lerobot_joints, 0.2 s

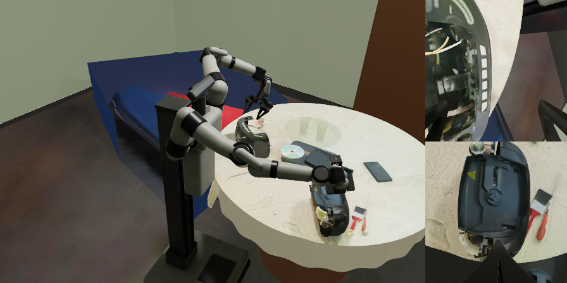R joints -69 3 -27 -34 -8 -15 -93, 638 0 239, -14 56 -82, 90 42 14, 0. L joints -78 124 -88 -105 25 12 -99, 108 445 206, -25 -56 -79, -60 -55 59, 89. Torso joints 580. Base. Camera 712 -1231 1241, -37 74 -56, 89 45 0
{"right_j1.pos": -69.4, "right_j2.pos": 2.6, "right_j3.pos": -26.6, "right_j4.pos": -33.5, "right_j5.pos": -8.4, "right_j6.pos": -15.1, "right_j7.pos": -93.2, "right_grip.pos": 0, "left_j1.pos": -78.5, "left_j2.pos": 124.0, "left_j3.pos": -88.0, "left_j4.pos": -104.8, "left_j5.pos": 25.5, "left_j6.pos": 11.9, "left_j7.pos": -98.8, "left_grip.pos": 99, "t1.pos": 579.7, "forward.pos": 0.0, "left.pos": 0.0, "turn_left.pos": 0.0}

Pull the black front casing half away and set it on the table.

{"right_j1.pos": -69.4, "right_j2.pos": 2.6, "right_j3.pos": -26.6, "right_j4.pos": -33.6, "right_j5.pos": -8.4, "right_j6.pos": -15.1, "right_j7.pos": -93.2, "right_grip.pos": 0, "left_j1.pos": -68.5, "left_j2.pos": 127.8, "left_j3.pos": -80.0, "left_j4.pos": -107.9, "left_j5.pos": 28.7, "left_j6.pos": 9.9, "left_j7.pos": -98.8, "left_grip.pos": 100, "t1.pos": 579.7, "forward.pos": 0.0, "left.pos": 0.0, "turn_left.pos": 0.0}
